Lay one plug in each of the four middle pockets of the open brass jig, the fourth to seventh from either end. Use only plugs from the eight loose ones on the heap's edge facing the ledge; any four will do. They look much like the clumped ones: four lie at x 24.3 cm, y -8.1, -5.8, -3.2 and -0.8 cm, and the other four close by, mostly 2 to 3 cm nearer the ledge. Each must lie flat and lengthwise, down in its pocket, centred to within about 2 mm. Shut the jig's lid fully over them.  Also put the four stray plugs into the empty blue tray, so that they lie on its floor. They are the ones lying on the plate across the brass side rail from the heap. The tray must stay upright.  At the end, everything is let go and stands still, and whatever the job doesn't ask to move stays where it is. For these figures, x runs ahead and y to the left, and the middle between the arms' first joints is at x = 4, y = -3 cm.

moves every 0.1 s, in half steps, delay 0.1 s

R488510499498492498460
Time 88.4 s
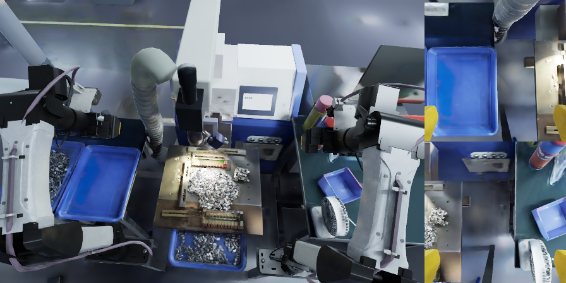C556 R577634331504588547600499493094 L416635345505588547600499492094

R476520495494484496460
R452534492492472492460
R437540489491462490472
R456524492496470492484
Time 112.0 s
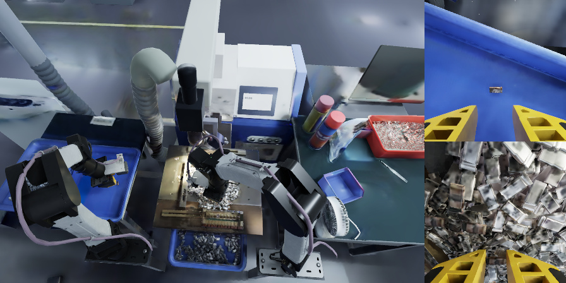C556 R503705319503600499538500593016 L403708338519597514528508404027

R498500494498496502495 L569448508502508492500
R498480494504496506500 L575454510501508490500
R498460494509496510505 L577454518503508490500
R498442494511494513500 L577452524508506492500
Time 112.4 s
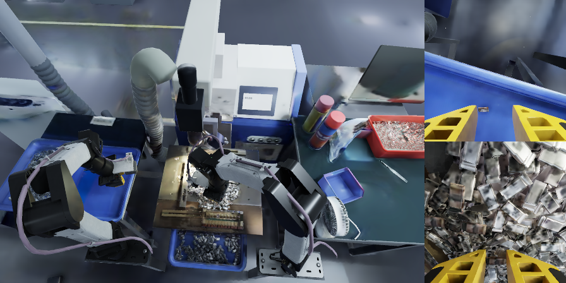C556 R504705319502600500538499593016 L416702335523597509521504402027

R495444490511492513500 L582456528507506490500
R493450488509488512500 L586462528505506490500
R495464480504486508500 L588466528503506488500
R496472468502478504500 L589470525503504488500
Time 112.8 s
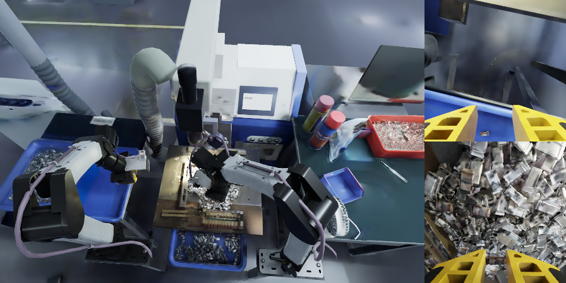C556 R505702318500600502537498593016 L429698336528596508514504401027

R498470460502474504500 L592472527503504488500
R496468454502470504500 L593476525503504486500
R495470448500468502500 L594478527503504486500
R495472448500466502500 L596480529501504486500
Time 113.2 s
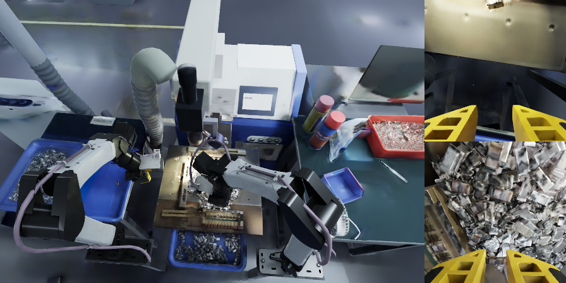C556 R507702312502600500527499596016 L443696336532595505508503400027

R495474448500466502500 L598484531501506486500
R494482452500470504500 L590500527499504488500
R490488460502474506500 L577512524499502490500
R488492467502478506500 L563518521497500490500
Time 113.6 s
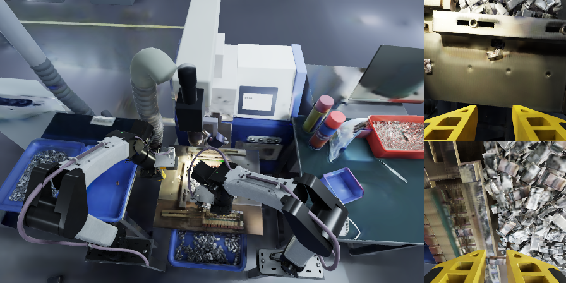C556 R509703305505600498515501599016 L456696338537593504503503400027

R485490473502482508500 L553516519498500492500
R483486479504484508500 L545512516498500494500
R481486483505488510500 L535514514
R479486487505490510500 L527514515
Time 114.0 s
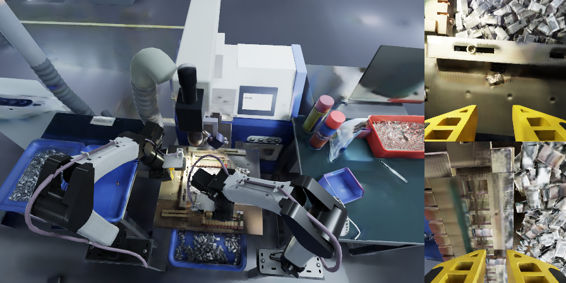C556 R509705302507600497511502599016 L462699338538592503503502400027

R480484491505492510500 L521518513
R480486491505492510500 L518522507
R479490489505492510500 L516526503
R479494487502492508500 L514530499
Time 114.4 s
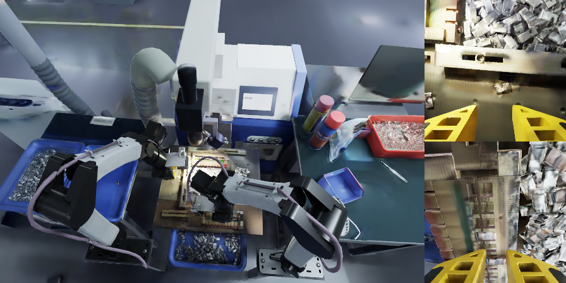C556 R509706301506600498510501599016 L463700341539592505503504400027

R479494487502492508500 L512528495
R479494487500492508500 L512524495
R481494487500494508500 L512518497
R481494487500494508500 L510516497
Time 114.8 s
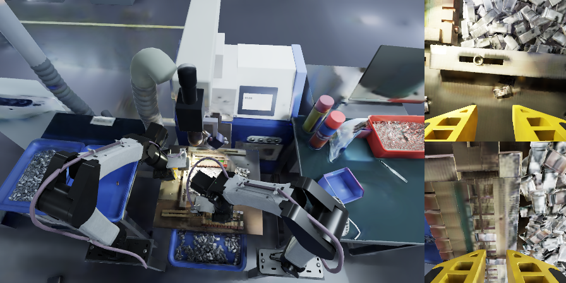C556 R509706301506600499509500600016 L464702340539592505503504400027

R481494487500494508500 L510516497
R481494487500494508500 L510514497
R481494487500494508500 L508512498
R481494487500494508500 L504506498
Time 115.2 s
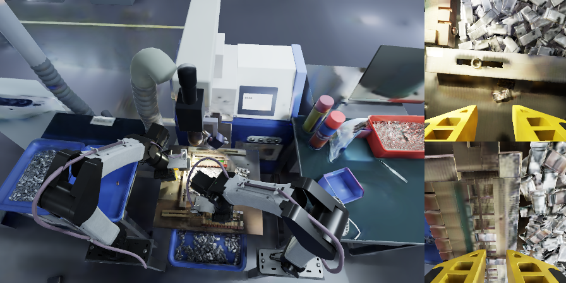C556 R509706301506600500509500600016 L464703340539592503503502400027

R481494487498494508500
R481494487498494508500
R481494487498494508500
R481494487498494508500
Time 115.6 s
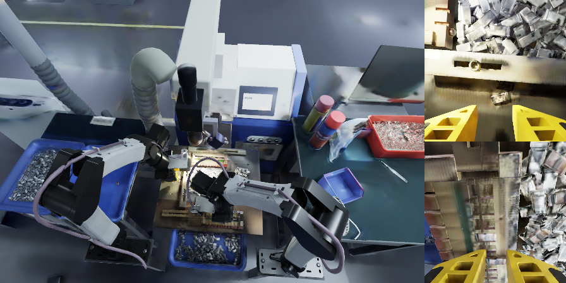C556 R509706301505600500509500600016 L465703340540592503503502400027

R481494487498494508500
R481494487498494508500
R481478487503494512500 L502508500
R481466487505494514500 L504512500
R481462487505494516500 L502512496496500500500
R482468495501494510500 L502516496
R484476499498494504500 L502518498496500502500
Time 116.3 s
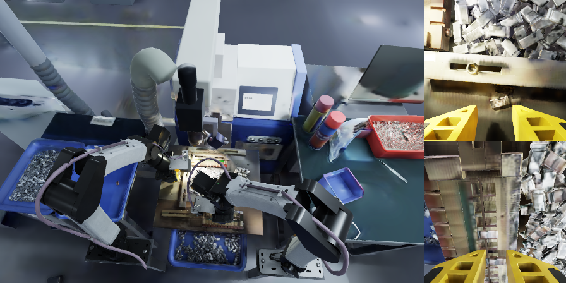C556 R509704301503600501509499600016 L465706340540592502503501400027

R482480503496494504500 L502516498
R478484503498494506500 L502512496
R470484500501494510500 L502508500498500502500
R470486500503494510500 L500508500
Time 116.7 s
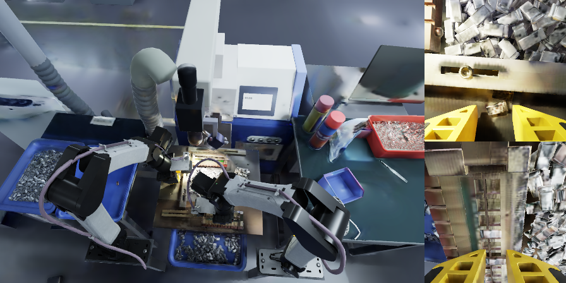C556 R509706300506600499509501600016 L466708339539592500502499400027

R472492495502494508500 L500508500
R472492497502494508500
R472492497500494508500
R474492497500494508500
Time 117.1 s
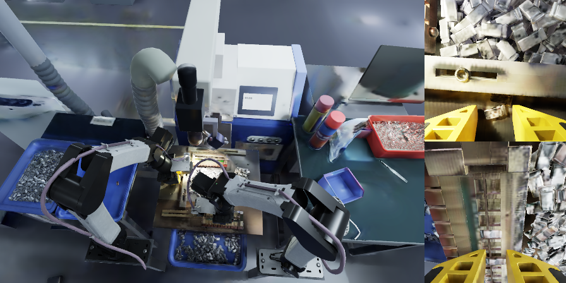C556 R509706300506600499509501600016 L466709339539592500502499400027

R472492497502494508500
R472492497502494508500
R474492497500494508500
R474492497500494508500
R472492497502494508500
R472492497502494508500
R474492497500494508500
R474492497500494508500
R472492497502494508500
R474492497502494508500
R474492497500494508500
R474476497505494514500 L498502502498498502483
R472460497507494518500 L498502502498498502483
R474462497507494516500 L498502500498500500492
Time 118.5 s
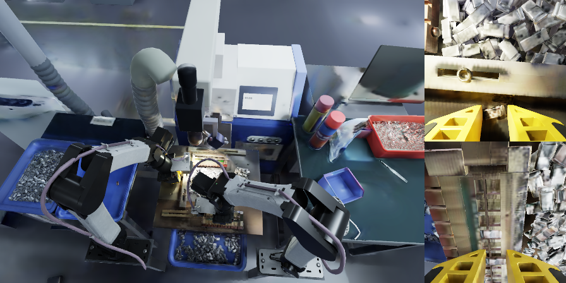C556 R509705301505600499509500600016 L466709339539592500503499400017

R478464495505494514500 L498502498498500500494
R480470495503494512500 L496472498508500498494
R482472495503494510500 L492442500516500493495
R482472495503494510500 L492430500520500493504
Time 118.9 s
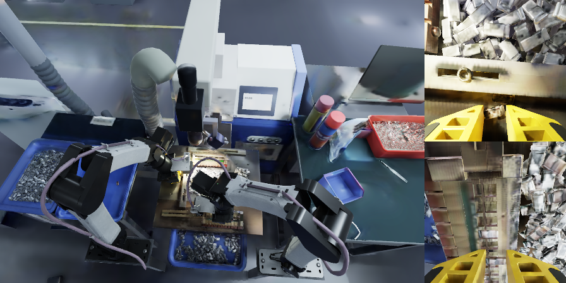C556 R508704301504600500509499600016 L466708338539592501503499400017

R482472495503494510500 L472434505520500491500
R482476497502494508500 L450456507514500493500
R486484501500496506500 L426472500508502496500
R488490505 L420474498508504494500
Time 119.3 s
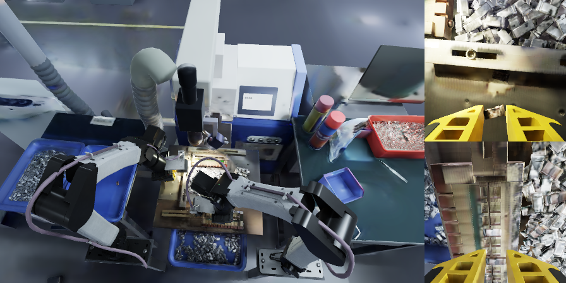C556 R507702300500600501507499600016 L458702338538592504506502400017

R492492504 L420470500512508491500
R494494506 L450472503513510489500
R494494506500500500500 L452476498512506493500
R494494506 L441480491508500496500
